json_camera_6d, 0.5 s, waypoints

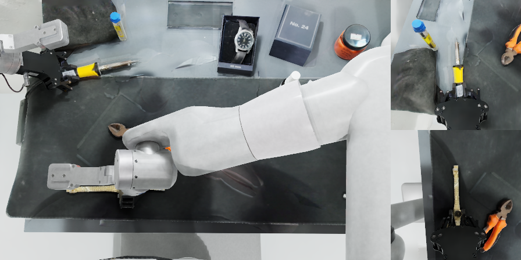R -150 120 837, -30 24 92, -4 -97 24, 24. L -275 -126 893, 56 6 83, 24 94 -23, 19. Camera 858, -1 -24 -97
{"right": {"position": [-0.150, 0.120, 0.837], "rotation": [-0.954, -0.034, -0.299, -0.040, -0.970, 0.240], "gripper": 0.024}, "left": {"position": [-0.275, -0.126, 0.893], "rotation": [0.796, -0.324, -0.512, 0.236, 0.944, -0.230], "gripper": 0.019}}

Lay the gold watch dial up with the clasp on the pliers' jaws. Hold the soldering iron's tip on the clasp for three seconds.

{"right": {"position": [-0.135, 0.072, 0.814], "rotation": [-0.939, 0.064, -0.339, -0.153, -0.958, 0.243], "gripper": 0.000}, "left": {"position": [-0.287, -0.129, 0.853], "rotation": [0.863, -0.063, -0.502, 0.004, 0.993, -0.118], "gripper": 0.000}}
